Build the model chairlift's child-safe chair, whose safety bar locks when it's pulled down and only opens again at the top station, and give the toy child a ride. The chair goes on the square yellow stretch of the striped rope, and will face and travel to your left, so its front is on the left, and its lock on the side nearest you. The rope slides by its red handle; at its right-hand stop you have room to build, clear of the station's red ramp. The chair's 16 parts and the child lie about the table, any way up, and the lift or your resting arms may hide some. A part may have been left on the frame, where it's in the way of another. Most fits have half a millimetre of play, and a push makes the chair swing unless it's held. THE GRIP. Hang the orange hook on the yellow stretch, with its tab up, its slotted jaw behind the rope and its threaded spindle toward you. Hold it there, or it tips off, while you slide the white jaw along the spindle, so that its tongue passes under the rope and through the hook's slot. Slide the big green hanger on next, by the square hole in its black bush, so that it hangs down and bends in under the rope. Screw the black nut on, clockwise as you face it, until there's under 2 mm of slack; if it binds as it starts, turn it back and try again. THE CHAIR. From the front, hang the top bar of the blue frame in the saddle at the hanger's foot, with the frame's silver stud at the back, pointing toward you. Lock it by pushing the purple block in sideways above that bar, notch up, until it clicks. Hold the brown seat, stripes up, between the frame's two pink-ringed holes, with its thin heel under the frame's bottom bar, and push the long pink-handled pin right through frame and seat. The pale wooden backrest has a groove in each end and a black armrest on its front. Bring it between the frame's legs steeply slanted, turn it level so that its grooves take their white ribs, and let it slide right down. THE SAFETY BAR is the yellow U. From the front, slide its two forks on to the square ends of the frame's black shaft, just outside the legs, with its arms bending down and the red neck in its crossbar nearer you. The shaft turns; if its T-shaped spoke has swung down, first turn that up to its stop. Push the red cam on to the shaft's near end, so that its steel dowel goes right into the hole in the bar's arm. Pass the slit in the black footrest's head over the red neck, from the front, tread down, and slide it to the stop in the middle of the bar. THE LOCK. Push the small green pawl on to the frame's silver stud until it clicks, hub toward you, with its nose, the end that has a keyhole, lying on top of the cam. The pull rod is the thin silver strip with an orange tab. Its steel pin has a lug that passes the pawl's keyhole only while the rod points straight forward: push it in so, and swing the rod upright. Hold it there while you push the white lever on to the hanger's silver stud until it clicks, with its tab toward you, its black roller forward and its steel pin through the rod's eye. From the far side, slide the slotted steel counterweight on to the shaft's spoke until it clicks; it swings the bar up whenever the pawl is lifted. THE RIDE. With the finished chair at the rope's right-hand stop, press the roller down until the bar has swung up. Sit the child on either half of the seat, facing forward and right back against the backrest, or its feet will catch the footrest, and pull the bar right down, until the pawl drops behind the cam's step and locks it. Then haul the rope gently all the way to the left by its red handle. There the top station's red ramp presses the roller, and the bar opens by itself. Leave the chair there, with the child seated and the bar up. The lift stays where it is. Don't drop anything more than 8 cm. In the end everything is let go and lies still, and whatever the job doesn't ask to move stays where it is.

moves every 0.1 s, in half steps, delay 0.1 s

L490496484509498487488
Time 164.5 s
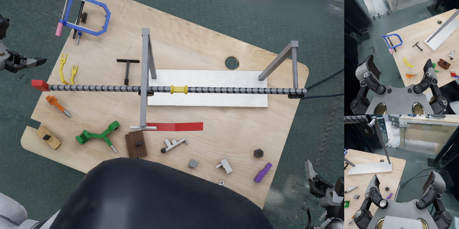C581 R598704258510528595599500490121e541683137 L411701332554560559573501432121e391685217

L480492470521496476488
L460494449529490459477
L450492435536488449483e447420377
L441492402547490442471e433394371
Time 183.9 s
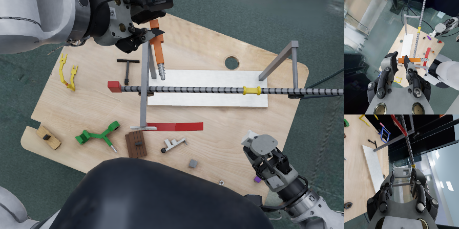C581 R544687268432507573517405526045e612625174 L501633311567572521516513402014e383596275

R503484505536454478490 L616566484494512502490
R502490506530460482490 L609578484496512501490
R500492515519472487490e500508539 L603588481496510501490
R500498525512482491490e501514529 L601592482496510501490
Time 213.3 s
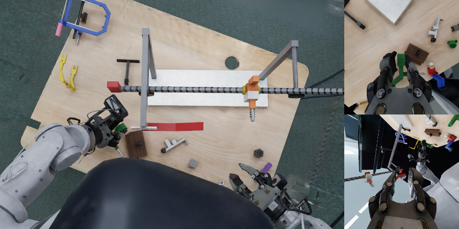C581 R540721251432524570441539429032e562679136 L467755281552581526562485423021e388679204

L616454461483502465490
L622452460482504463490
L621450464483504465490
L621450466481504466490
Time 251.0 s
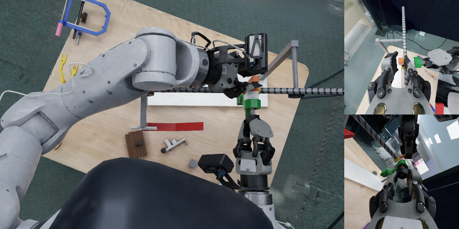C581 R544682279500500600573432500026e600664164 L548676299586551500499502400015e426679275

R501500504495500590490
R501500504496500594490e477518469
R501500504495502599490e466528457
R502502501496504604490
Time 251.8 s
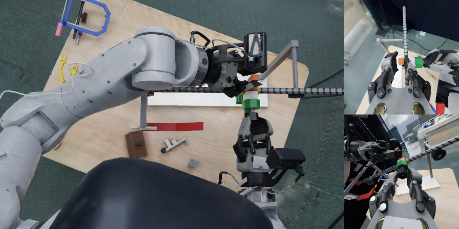C581 R544682280500504600578563498026e590671153 L548676300586551501500502400015e426678275

R500502500498504604490 L503500495
R500500500498504604490e434532461 L503500495
R500500500500506603490e430530462 L503500495
R500500500501506605490 L503500495
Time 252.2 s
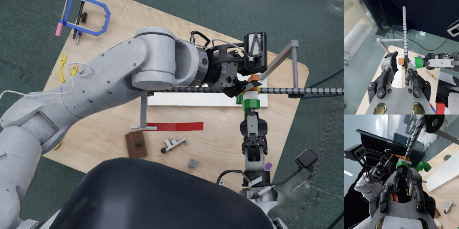C581 R544682281499504600513599496026e579676146 L548676300586551501500502400015e426678275

R500500500500504603490 L501500496
R500498500500504603490 L501500496
R500498500500504603490
R500498500500506603490
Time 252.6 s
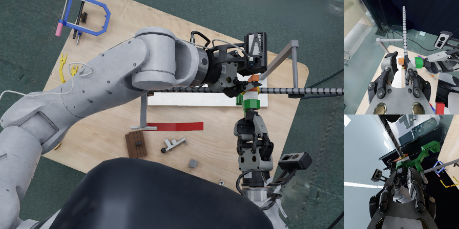C581 R544683281499504600440580496026e567680141 L548676300586551500500502400015e426678275

R500498500500506601490e424520485
R501496502500506603490
R502496501500506603490
R502496501502504603490
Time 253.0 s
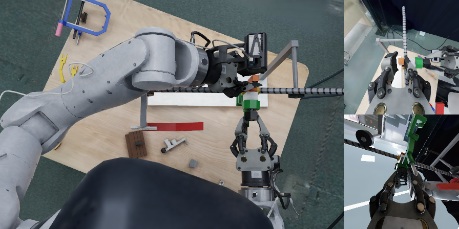C581 R543682281499505600401517498026e553683139 L548676300586551500500502400015e426678275

R502496501504504602490
R504496501506504602490
R504496501506504602490e405504506
R505496503504504602490e402502511
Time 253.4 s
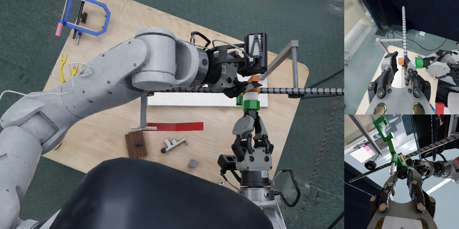C581 R543682281498501600417445498026e539685139 L548676299586551500499502400015e426678275

R507496502505504604490
R507496502503502559490
R506498500502502514490
R504498501
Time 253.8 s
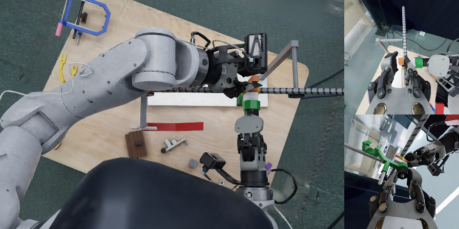C581 R543682281499499600450414498026e528684140 L548676299586551500499502400015e426679275

R504498501
R504498501
R504498501
R504496501
R504496501
R502498501
hold
R502498501
R502496501
R502496501
R502498499
R502498499500502500514
R502496501500502500510
R502498501500500500508
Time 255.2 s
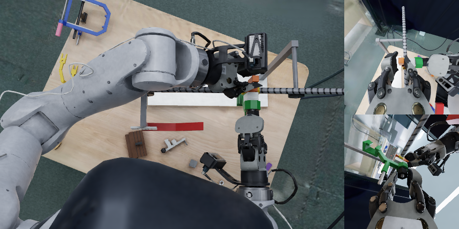C581 R544682281500499600450414499035e527684140 L548676299586551500499502400015e426679275

hold
R498496501
R498496501
R497496482
R497496466
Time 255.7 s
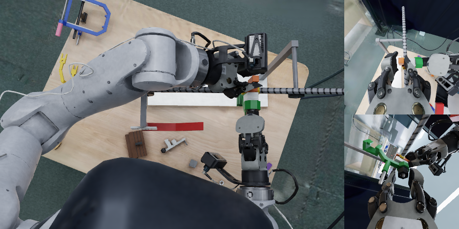C581 R544682280500499600450414499035e528684139 L548676299586551500499502400015e426679275

R497500472499500457500
R497502488496500412500
R493496498496496398500
R492494500496496398500e540500494
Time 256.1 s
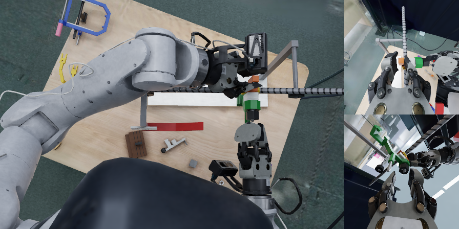C581 R545683277500502600414449501035e533681135 L548676299586551500499502400015e426679275

R492494502498496397500e538500496
R494494502496496400500
R494494500498494399500
R492494500500492399500
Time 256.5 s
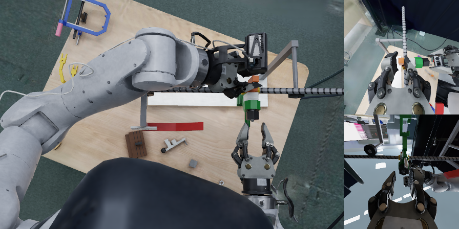C581 R545682277501504600403522500035e543681134 L548676299586551500499502400015e426679275

R492496500500492399500
R494498500500494397500
R494496500500494397500e558492508
R492496500500494399500e556492510
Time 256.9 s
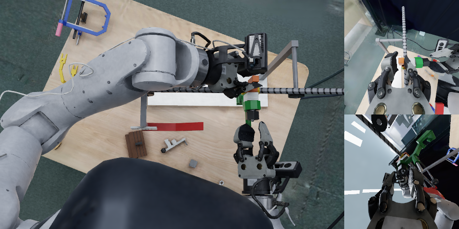C581 R545683277501504600445584497035e556679135 L548676299586551500499502400015e426679275

R492498502500494399500
R492498500500492397500
R494498500500492397500
R494498500500494399500
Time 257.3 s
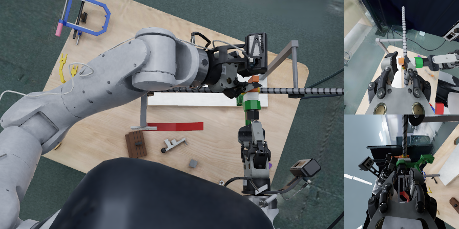C581 R545683277501504600518598496035e568677138 L548676299586551500499502400015e426679275

R494498500500494399500
R494498500500494399500
R494496500500494397500
R494496500500492397500
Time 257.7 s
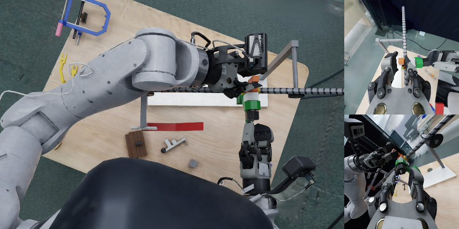C581 R545683277501504600581559496035e581673144 L548676299586551500499502400015e426679275

R492496500500492399500
R494498500502494398500e552476540
R494498516501496442500e518502530
R498502532500498485500
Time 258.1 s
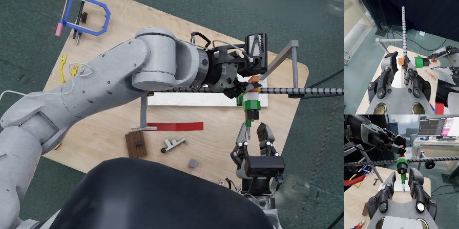C581 R545682278500504600600500500035e590669150 L548676299586551500499502400015e426679275

R498496525
R498496509
hold
hold
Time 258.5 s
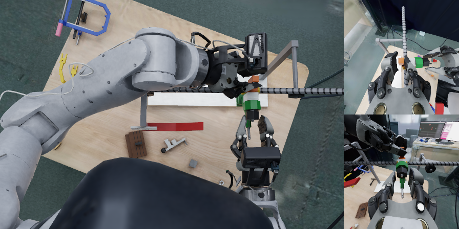C581 R545682281500503600600499500035e589672153 L548676299586551500499502400015e426679275

R498500499500500500495
R498500499500500500495
R498500501500500500495
R498500501500500500495
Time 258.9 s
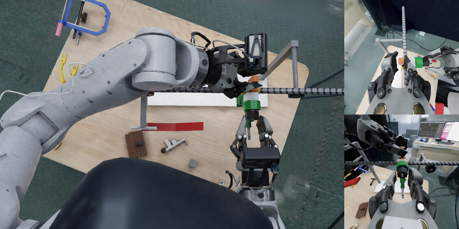C581 R544682281500503600600499500030e589672153 L548676299586551500499502400015e426679275

R500498500500500500495
R500500500500500500495
R500500500500500500495
R500500500500500500495
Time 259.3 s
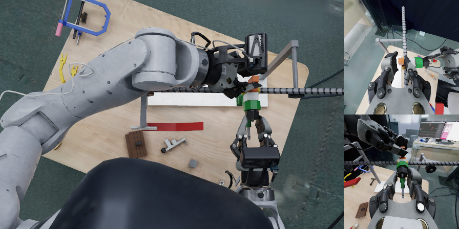C581 R544682281500503600600499500026e589672153 L548676299586551500499502400015e426679275

R500500500500500500495
R500500500500500500509
hold
hold
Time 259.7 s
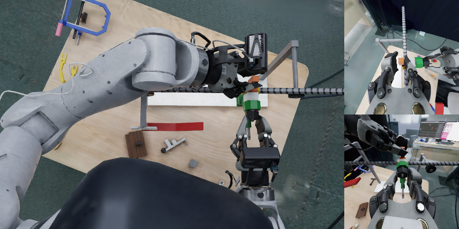C581 R544682281500503600600499500026e588672152 L548676299586551500499502400015e426679275

hold
R500500500500500546500
R500500500498502594500
R500500500498504610500
R502500499498506610500
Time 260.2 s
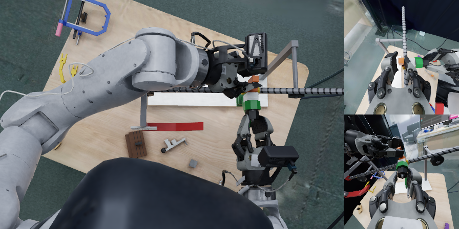C581 R544682281499504600587550499027e582675148 L548676299586551500499502400015e426679275

R502500499500506610500
R502500499500506610500e404534465
R502500501500506610500e399530471
R502498501498506612500
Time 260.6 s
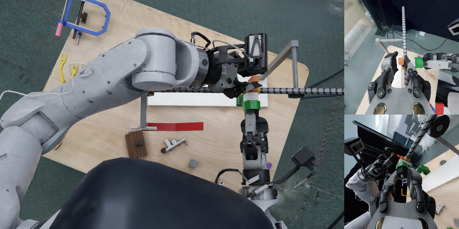C581 R544682281499504600524597496027e566681142 L548676299586551500499502400015e426679275

R502498499498506610500
R502498499500508610500
R502498499500508610500
R502498501500506610500
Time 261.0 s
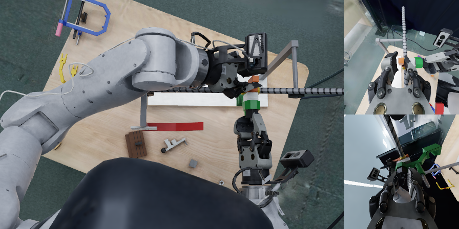C581 R544682282499505600446584496027e548685140 L548676299586551500499502400015e426679275

R502498501500506610500
R502498501500506610500
R502498501502506609500
R504498499502506609500
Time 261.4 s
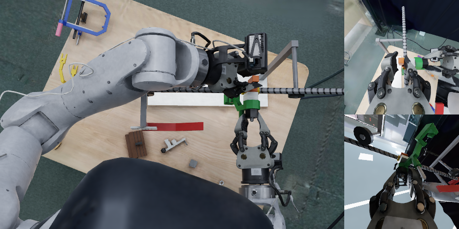C581 R543682282498504600402520497027e531686141 L548676299586551500499502400015e426679275

R504498499502504564500
R504500499501504518500e467496507
Re485498504
hold
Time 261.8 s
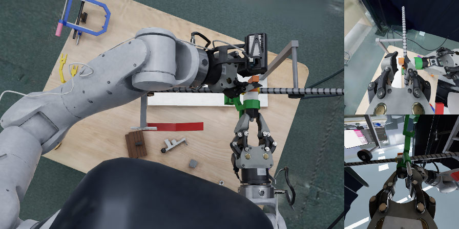C581 R543682282499503600400491499027e522685143 L548676299586551500499502400015e426679275

hold
hold
hold
R502500499499500471500
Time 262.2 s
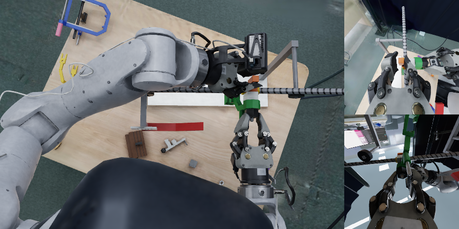C581 R543682282499503600400491500027e522685143 L548676299586551500499502400015e426679275

R502500499497498443500
R500500500498498461514 L500500500500500500514
R500500500501498489507 L500500500500500500509
L501500502500500500507
